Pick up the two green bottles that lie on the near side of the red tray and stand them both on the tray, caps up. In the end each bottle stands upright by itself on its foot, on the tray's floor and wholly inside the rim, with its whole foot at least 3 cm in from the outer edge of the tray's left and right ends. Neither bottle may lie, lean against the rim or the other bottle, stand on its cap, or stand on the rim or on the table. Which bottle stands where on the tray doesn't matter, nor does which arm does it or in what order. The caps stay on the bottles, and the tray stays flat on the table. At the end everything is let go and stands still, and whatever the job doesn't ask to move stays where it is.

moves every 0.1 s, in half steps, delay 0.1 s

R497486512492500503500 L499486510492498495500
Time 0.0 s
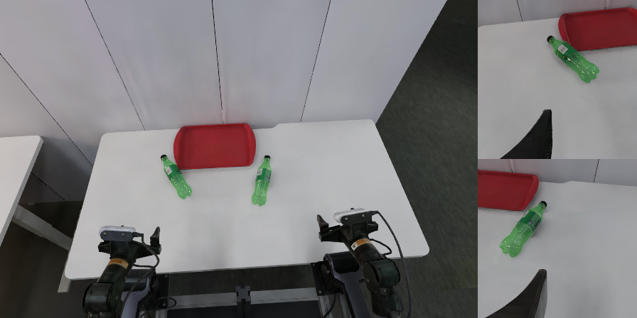C556 R576698336483552583598499521099 L429696323501552586600502497099

R494472522483502506500 L498472522485494492500
R485456549473504511500 L497450548475490486500
R479446568464506515500 L497438570468486481500
R474456580464506515500 L496448582468484481500
R468466581467506513500 L498462586471486483500
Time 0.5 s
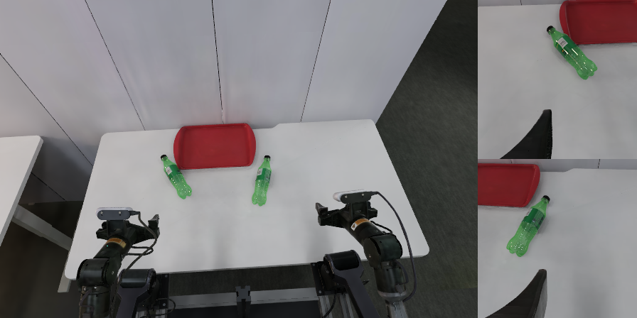C556 R573690346481566573598509518099 L429688333501566575600494504099

R469478575471506509500 L498474580473488485500
R467488575473508507500 L498484582475486488500
R470496578474510503500 L502492585477486488500
R470502579474510503500 L502498587477486488500
R478504558482506502500 L500498562483490492500
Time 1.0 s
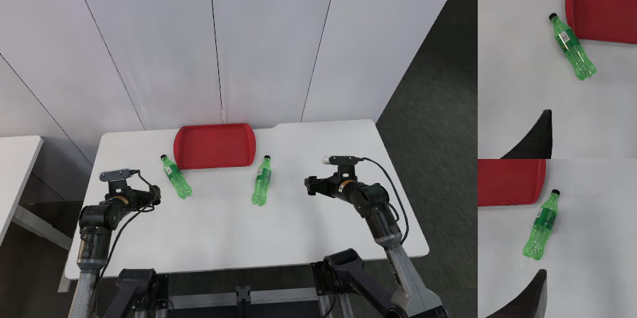C556 R566687362479578559598518511099 L428686350501579561598487515099

R475512556482506500500 L500504562485490492500
R468518559480506500500 L501514568481490492500
R461520569478508502500 L502518581481488492500
R473518554484506500500 L502516562484490494500
R473526552484506498500 L502524560484490494500
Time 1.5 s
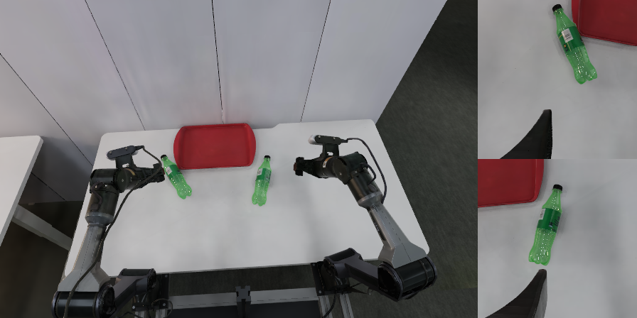C556 R559691375481586547598519504099 L428690365501587549596485524099

R469530553484506498500 L504526565484490496500
R464538561480508498500 L505534575482490496500
R473530548486506499500 L505528557486492497500
R474534544486506497500 L503534553486492497500
R469540545486506497500 L505540557484490496500
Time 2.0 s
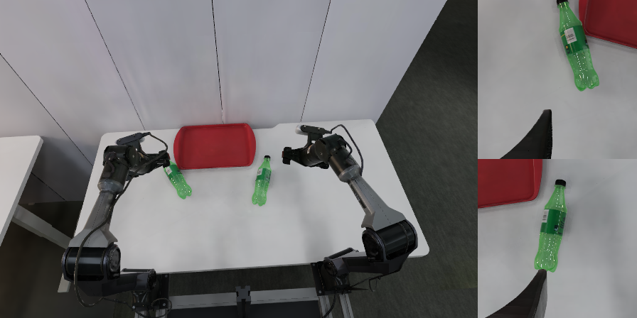C556 R552698385483591538598519498099 L428696377501592540594485531099

R463550553482506496500 L506548565482490496500
R474540540486506497500 L505538549486492497500
R472542538486506495500 L506542545488492499500
R470550537486506495500 L505550549486492499500
R464558541484506494500 L507560557484490498500
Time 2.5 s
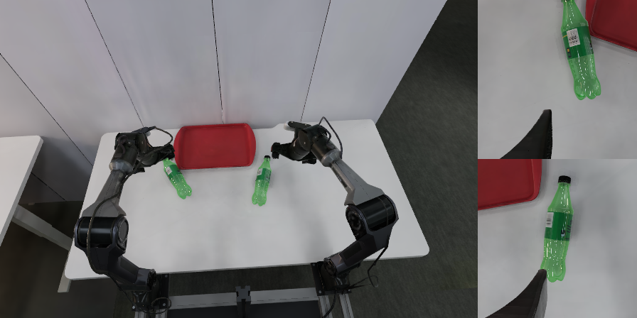C556 R545708394486595529598517493099 L429706388501595530591487538099

R475548530488506495500 L506546543488492499500
R475550528488506495500 L506550537488492499500
R473556530488506495500 L506554539488492499500
R467566533486506495500 L506566545486490499500
R476552524490504495500 L505552535488492499500
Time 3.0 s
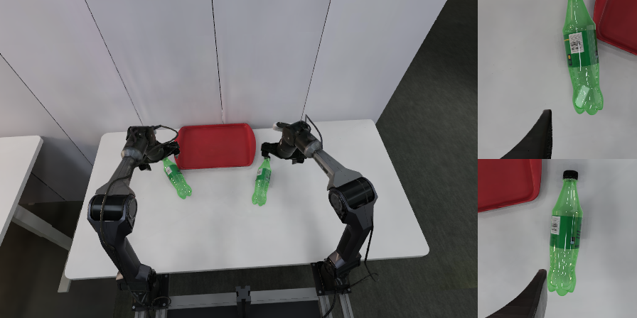C556 R538720400489597520598513487099 L429719397501598520589490545099

R476552520491504493500 L505554531488492501500
R474558522491506493500 L507560531488492501500
R472566523489506493500 L507568533486492501500
R480556516491506493500 L508556525488494501500
R485548513491504493500 L506548519490494501500
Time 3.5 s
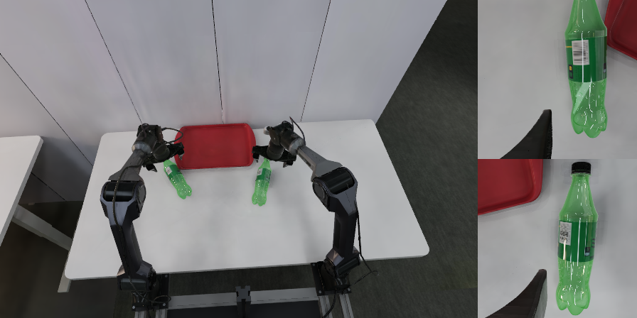C556 R532733404493599513598509483099 L429733403500599511586494551099

R487542509492504495500 L507540515492494501500
R487538507494504495500 L507536513494494501500
R491534505494502495500 L505534511494496501500
R491528505494502495500 L505526509494496501500
R495518506 L505516507
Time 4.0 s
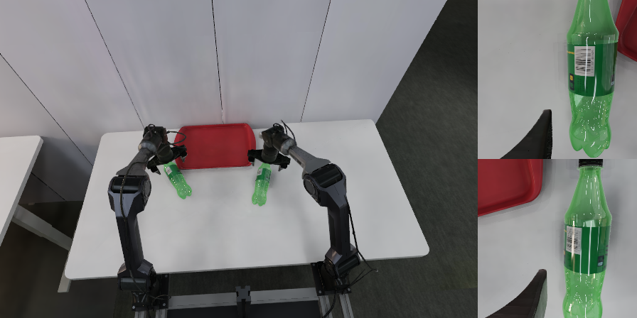C556 R529741406496599509598506481099 L430741405499600506584497554099

R498514504 L505512507
R498514502 L506512505
R498516502498502496500 L504514504496498500500
R498516502 L503516506
R498516504496502496500 L503516506
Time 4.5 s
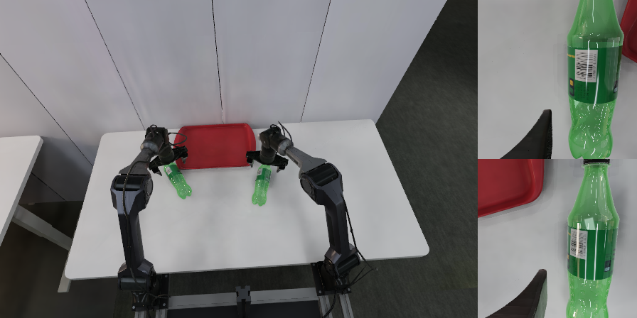C556 R528744406497600508598505480099 L430745406499600505584498554099

R500510504 L504510502
R502506502 L504504502
L504500502
R504500498 L504498502
R504500498 L504498502
R504500498 L504498502
R504500498 L504500502
R504500498 L504500502
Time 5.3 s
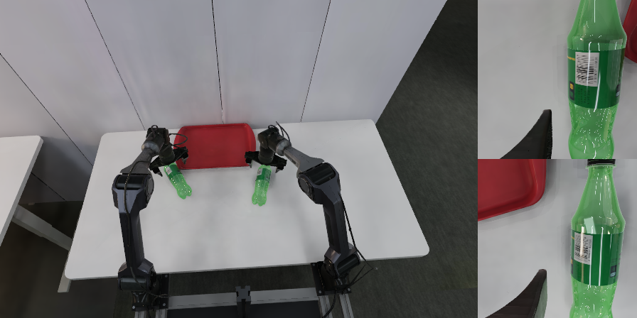C556 R527745406497600507598504480099 L430746406499600504584499555099

L504500502
L504500500
L504500500
L504498502
L504498500
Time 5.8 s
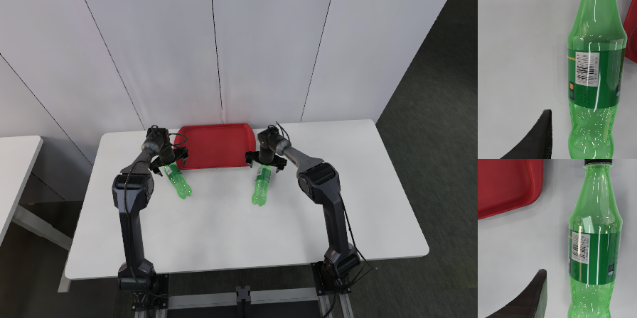C556 R528745406498600507598503479099 L430746406499600504584499555099

L504498500
L504500502
L504498502
L504498500
L504498502
L504498500
L504498500
L504498502
L504498500
L504498500
L504500500
L504500500
R496526502498500500500 L500522502498498502487
R493552505496500498500 L496546504496498502487
R493576505494502497500 L496570502494498501494
R493584505494502497500 L495580506
R493582507496502498500 L495580506
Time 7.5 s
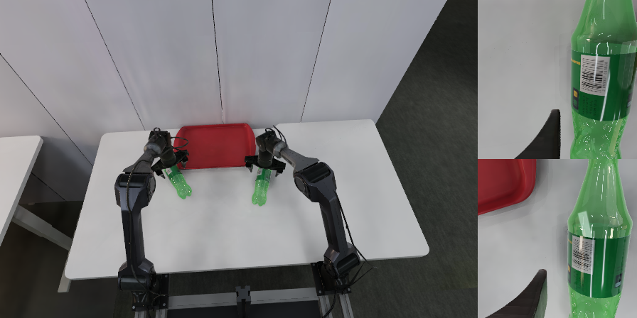C556 R528756405501600501598499479099 L430755406499600500583501555087

R495568510 L496568504498500500500
R495556510 L496558502
R495538510 L496542500
R497528508 L498528502
R500520504500500502460 L498518502502500500460
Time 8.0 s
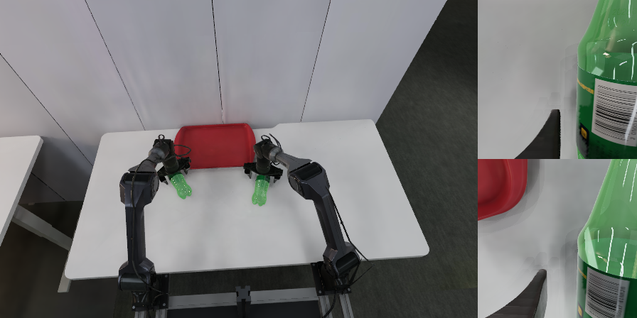C556 R527767406502600500598498478099 L430766406499600499583501555087

R502514502500500500460 L498512502500500500460
R502508502500500500460 L498508500500500500460
R500502504502500502460 L498506500500500500460
R500502504502500502460 L498506500500500500460
R500502504502500502460 L498506500500500500460
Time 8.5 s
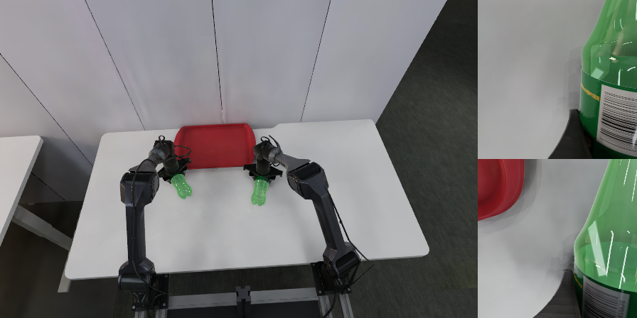C556 R527769406502600500598498479060 L430767406499600500583501555059

R500502504502500502460 L498506500
R500502504 L498506500
R499488506504500500490 L498494500502500502490
R499476508508500501490 L498482502504500504490
R497452510512500499490 L497456506509500507490
R495428512516500498490 L495432510513500509490
R493432511516500500490 L499430512513500507490
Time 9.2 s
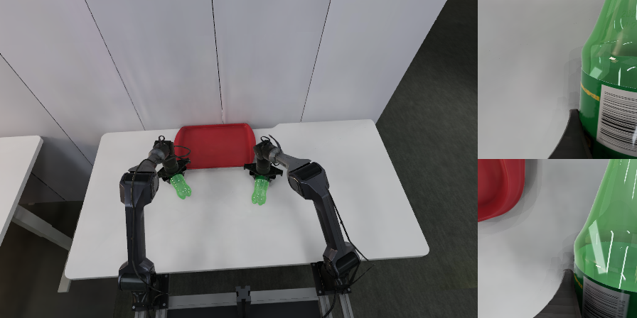C556 R527765407503600504598498479059 L428764406496600501583503556059

R495448506512500499490 L505440515514500505490
R500472500 L505462507508500503490
R504486496 L506476503
R502488498 L506480503
R502488498 L504480504
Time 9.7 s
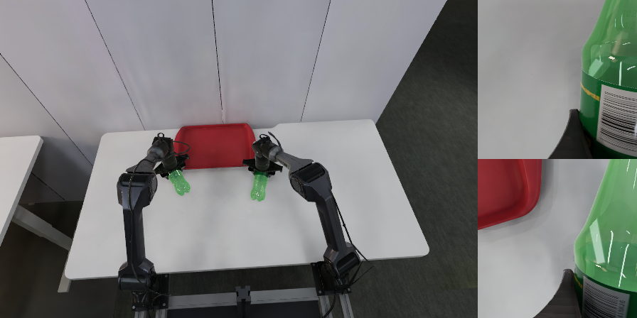C556 R526760408503600509598499479059 L428759407495600505583502556059

R502486500 L506480505
R500486500 L506480505
R500486500 L506480503
R500486500 L504480502
R500486500 L504480504
R500486500 L506480505
R500486500 L506480505
R500486500 L506480505
R500490500 L504480504
R500494500 L506480505
L506480505
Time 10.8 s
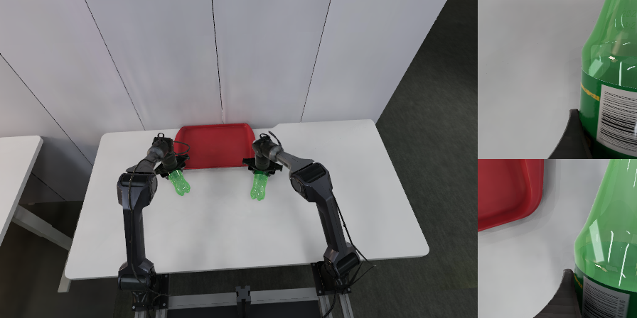C556 R526758408503599510598499479059 L428759407495600505583502556059

L504480504
L504480504
L504480504
L506480505
L506480505
L504482504
L504486504
L504486504
